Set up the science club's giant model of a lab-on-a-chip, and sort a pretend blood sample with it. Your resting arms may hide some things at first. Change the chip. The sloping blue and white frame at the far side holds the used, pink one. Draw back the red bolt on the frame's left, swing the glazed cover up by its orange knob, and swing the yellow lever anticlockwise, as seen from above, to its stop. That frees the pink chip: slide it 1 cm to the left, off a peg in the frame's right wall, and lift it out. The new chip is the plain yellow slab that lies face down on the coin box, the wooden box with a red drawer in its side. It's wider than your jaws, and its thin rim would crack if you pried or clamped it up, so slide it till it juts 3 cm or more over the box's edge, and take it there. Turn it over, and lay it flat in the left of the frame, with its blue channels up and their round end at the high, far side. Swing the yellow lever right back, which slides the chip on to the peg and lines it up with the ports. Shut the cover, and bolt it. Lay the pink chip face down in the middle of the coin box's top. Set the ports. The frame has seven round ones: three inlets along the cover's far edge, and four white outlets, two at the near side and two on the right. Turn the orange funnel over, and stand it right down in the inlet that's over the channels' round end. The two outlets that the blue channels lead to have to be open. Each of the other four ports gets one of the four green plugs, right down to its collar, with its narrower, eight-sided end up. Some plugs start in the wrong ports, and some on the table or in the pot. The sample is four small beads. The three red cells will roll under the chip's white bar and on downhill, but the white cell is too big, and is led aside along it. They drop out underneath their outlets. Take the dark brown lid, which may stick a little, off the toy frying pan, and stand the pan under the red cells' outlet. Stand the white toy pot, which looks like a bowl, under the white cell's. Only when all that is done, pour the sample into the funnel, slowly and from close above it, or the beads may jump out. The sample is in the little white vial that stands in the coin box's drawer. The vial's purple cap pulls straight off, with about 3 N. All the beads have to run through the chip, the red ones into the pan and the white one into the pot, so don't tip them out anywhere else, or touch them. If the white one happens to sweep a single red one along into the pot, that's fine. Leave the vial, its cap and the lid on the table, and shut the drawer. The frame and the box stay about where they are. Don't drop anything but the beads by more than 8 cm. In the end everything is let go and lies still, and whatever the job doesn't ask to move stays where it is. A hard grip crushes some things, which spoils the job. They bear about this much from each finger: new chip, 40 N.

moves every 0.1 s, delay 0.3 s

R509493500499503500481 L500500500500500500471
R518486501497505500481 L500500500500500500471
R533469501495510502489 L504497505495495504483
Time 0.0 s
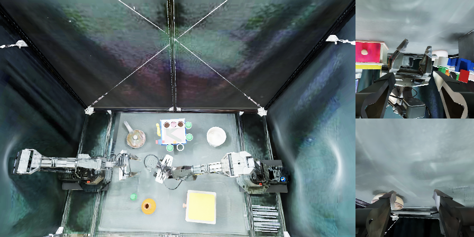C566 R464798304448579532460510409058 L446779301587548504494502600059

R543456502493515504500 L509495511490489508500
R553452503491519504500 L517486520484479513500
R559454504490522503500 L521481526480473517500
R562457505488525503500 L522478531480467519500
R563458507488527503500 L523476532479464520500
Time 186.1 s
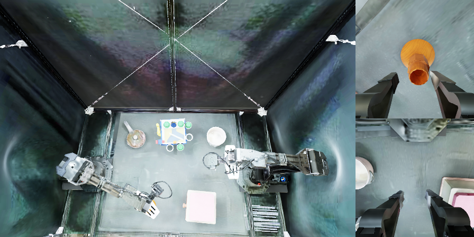C566 R558756295501600500498500400032 L455793250501600499424501565049

L495505503
L495504502
L495504502
L496503502
L496503502
L496503502
L496503502
L496503502
L496503502
L496503502
L496503502
L496503502
L496503502
L496503502
L497503501
L497502502
L497502501
L498502501
L498501501
R488495498495503503500 L498501501500500500473
R477491495490505505500 L498501501500500501473
R455481494483511510500 L498501501500500501483
R441475494478515512500 L498501501500500501491
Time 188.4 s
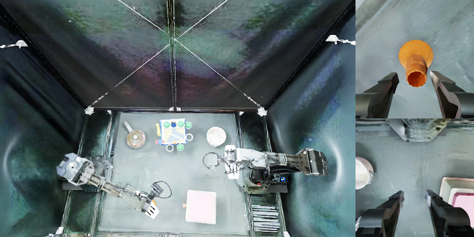C566 R558756294501600499498499400033 L454793250500600499424501565039

R430470493474517515500 L499501501500500500491
R426468493473517516500 L499500501500500500491
R424466492472518517500 L498501501
R424465492471518517500 L498501501
R424464492471518517500 L498495501
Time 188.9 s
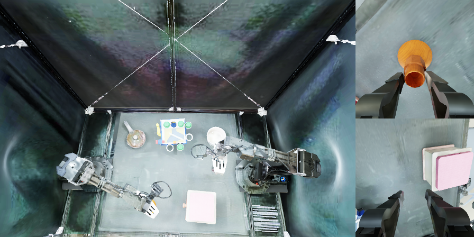C566 R533747291482593469480466408033 L454793250500600499424501565031

R424463492471518517500 L499490501
R424462493470518517500 L500480501501501500490
R424460493470518517500 L501471501502502498490
R429461495472518516500 L501464503506505495490
R434463495473517515500 L500460506511509492490
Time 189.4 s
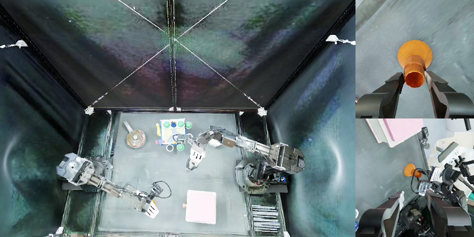C566 R500735287451566443470426439033 L453792251498600500424498565031

R449474494479513512500 L499454510519514489490
R463484495484509509500 L499450514525517486490
R481493496491505505500 L499445517530519483490
R492499498496502503500 L499441519532521481490
R499497499 L500439520533521480490
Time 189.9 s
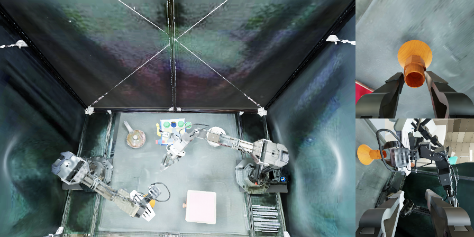C566 R474727286429535439473406477033 L452778254509597521434490575031

R501497499 L500438521534521480490
R502495499 L499439522535521481490
R502494498 L498440522535522481490
R502494498 L498444521533520482490
R502495499 L498447519531519483490
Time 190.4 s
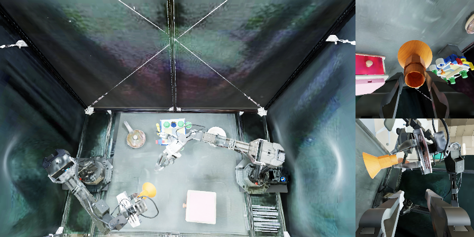C566 R471728286427532440474405481033 L452754262545570555455465582031

R502494498 L498461515525514486490
R502494499 L498474511519510489490
R503494498 L499488507511506494490
R502494498 L499497505506503497490
R502494498 L500500503502501498490
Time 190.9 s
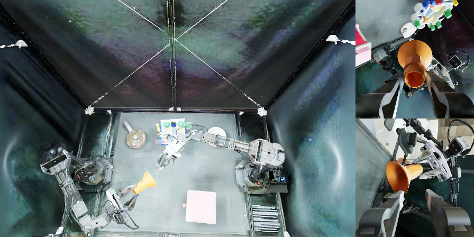C566 R471728286427532440474405481033 L451735268573532561465441573031

R503494498 L500499502
R502494498 L500498501
R502494498 L500498501
R502494498 L500498501
R503494498
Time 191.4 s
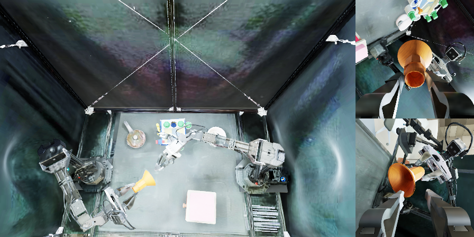C566 R471728286427532440474405481033 L450735268574528560466438571031

R503494498
R503494498
R502494498
R502494498
R502494498
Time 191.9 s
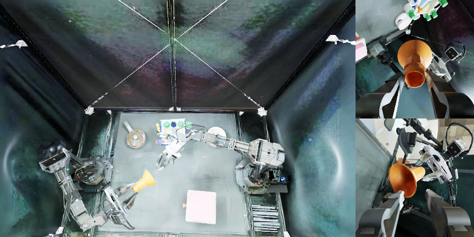C566 R471728286427532440474405481033 L450734269575527560466439571031

R503494498
R503494498
R503494498
R503494498
R502494498
R502493498
R503493497
R502493498
R502493498
R502493498
R502493498
R502493498
R502493498
R503494499
R502495499
R501498501
hold
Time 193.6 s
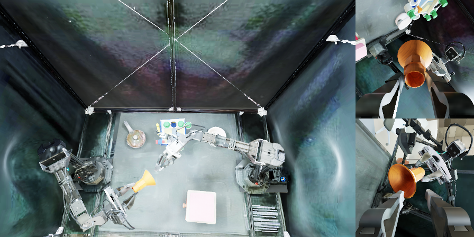C566 R472727285427532439475405481033 L450734269575527560466439571031

hold
R498500498
R496501496
R491504492
R488505490
R484506488500501501500
R483506490
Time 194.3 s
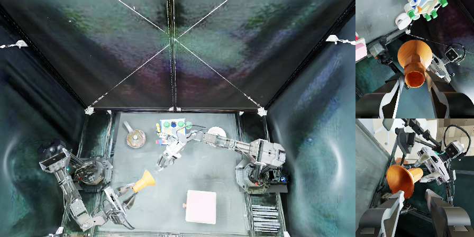C566 R471727284427531440476405481033 L450734269575527560466439571031

R482506490
R483505489
R485505492
R487503493
R491502497
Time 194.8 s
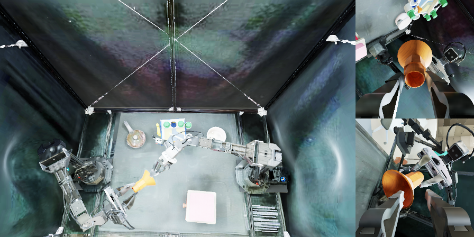C566 R465730279426531440476405481033 L450734269575527560465438571031

R495501499
R497500501
R497501501
R497501501
R497500501
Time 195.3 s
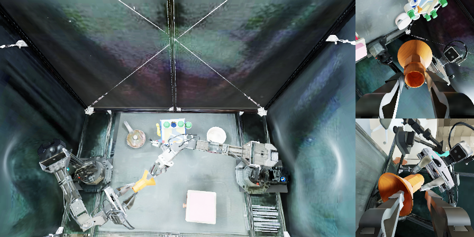C566 R463730277426531440477405480033 L450734269575527560465439571031

R497501501
R497500501
R498501500
R497500501
R498501501
R497500501
R497501501
R497500501
R498501501
R497500501
R497501501
R497500501
R498501501
R498501501
R497501501
R498501500
R497501501
R497501501
R497500501
R498500501499500499467
R498500501499500500467
R497501501499500500480
R498499501 L500502501
R498499501
R497500502 L500502501
R498499501
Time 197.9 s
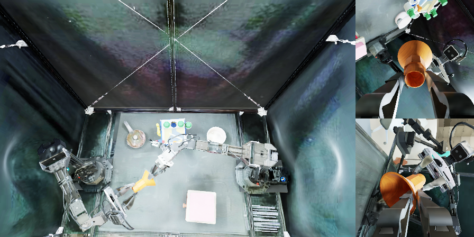C566 R463731277426531440476405480003 L450734268575527560465439571031

R498499501
R498499502
R498499501
R498499501
R498499502
R498499501
R498499502
R498499501
R498498501
R498498501
R498498502
R498498502 L500500501500499500516
R498498502 L500500501501500500516
R498499502 L501499500501500500511
R498499502 L500498498
R498500502 L495497495
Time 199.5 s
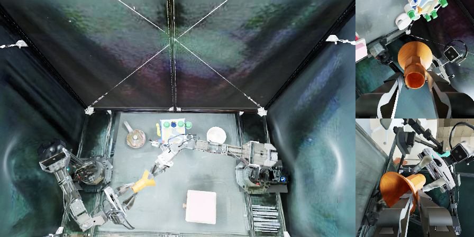C566 R462731276426530440476405481003 L450734269574528561465439571045

R498500502 L491495491
R498500502 L484493486
R498500502 L480490481500502500500
R498500501 L475492486498503504500
R498500501 L473493493496504508500
R502494508507496500498 L471499509492506516500
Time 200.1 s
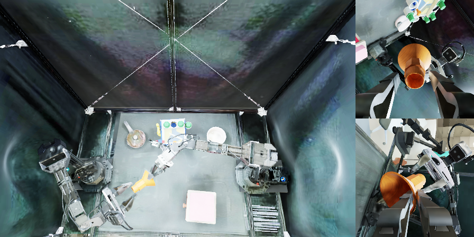C566 R462731276426530440476405481003 L446734267574529561466438571045

R506489512514492500498 L471504520489508522500
R513486526525486499498 L473513531487510527500
R517487539534484498498 L475522538486511530500
R521494549540482496498 L480526540486510528500
R523499552543482496498 L482528537487510526500
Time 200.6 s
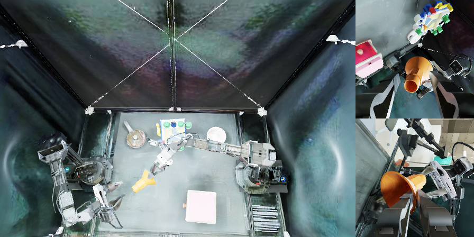C566 R464727279432539438480408465002 L434736271568555549490440580045

R524506554544481496498 L486527531488509522500
R525509553544480496498 L489526528489508520500
R524511553544481496498 L492524524491507518500
R524510554543481496498 L493522523491506517500
R523510552543481496498 L495521522492506516500
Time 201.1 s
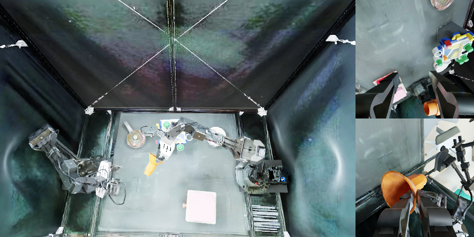C566 R473727299452576457497449414002 L427747288546585527523459588045

R522509551542482495498 L495522523492505516500
R523507549542482496498 L496525525491506518500
R524506547542481496498 L496527527491507520500
R524509547542481497498 L497531534490507520500
R524513547542482497498 L496535538490506519500
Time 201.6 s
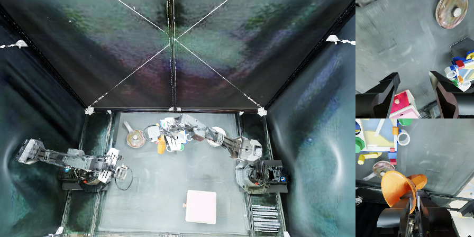C566 R483733322465594500527510404002 L424756300525596514540477589045

R522519544540483497498 L496540544491504514500
R521525542538483497498 L497543546493503510500
R517526533531485497498 L497546546496502505500
R514526525525487498498 L498547544498501502500
R510521517515492499498 L498541535
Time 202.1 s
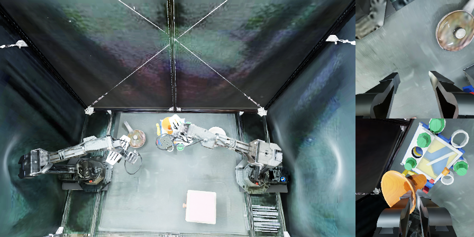C566 R492740342463582544554557438002 L422771319502600501550498587045

R507518512509495499498 L498536527
R506514509504499499498 L499522513
R505513507 L500511504
R504510506 L501504498
R504509506 L501502497
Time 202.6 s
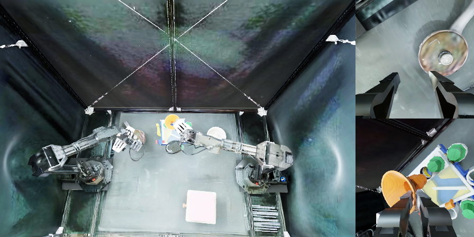C566 R494749348457571555562568461002 L421787335500600500549500587045

R504507505 L500502497
R504506505 L500502497
R504506504 L500502497
R504506504 L500502497
R504506504 L500502497
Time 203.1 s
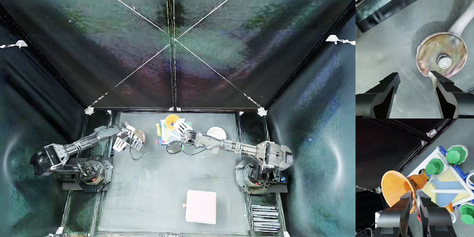C566 R494750348457571556562568461002 L421787335500600500550500587045

R504505504 L500502497
R504505504 L500502497
R504505504 L501502498
R504505504 L501501498
R504505504
R504505504
R504505504
R504504504
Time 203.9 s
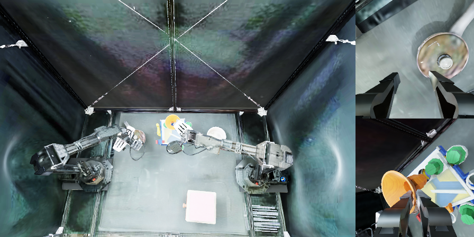C566 R495751348457571556562568461002 L421788335500600499550501586045

R503505504
R504505504
R504505504
R504504504
R504504504
R504505504
R504505504
R504505504
R503505503
R502503503
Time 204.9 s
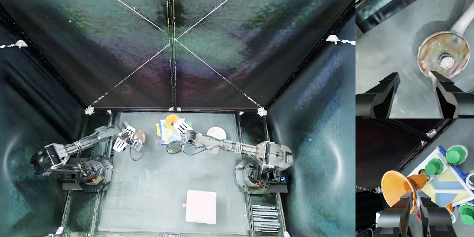C566 R495751349457571556562568461002 L421788335500600499551501586045

R502504503
R502503503
R502502502
R501502501
R502505500
R502508500
R502510501
R501510501
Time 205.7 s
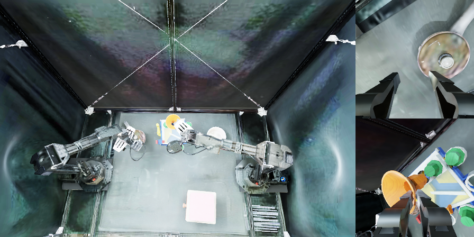C566 R495751349458571556562568461002 L421788335500600499551501586045

R501508502
R501508503
R501509503
R502510503
R500500500500500500498
